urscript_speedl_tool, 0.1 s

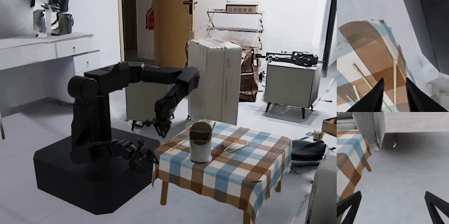R -84 805 1453, 78 36 -51, -55 3 -83, 99. L -35 783 1771, 0 100 -3, -53 2 85, 33. Base. Camera 845, 0 34 94, 100 0 0

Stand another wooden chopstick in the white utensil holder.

speedl(in_tool([0.000, 0.000, 0.000, 0.00, 0.00, 0.00]), a=5) # right
rq_move(1) # right
speedl(in_tool([0.007, 0.034, 0.091, -0.14, 0.05, 0.00]), a=5) # left
rq_move(167) # left
set_base([0.000, 0.000, 0.00])
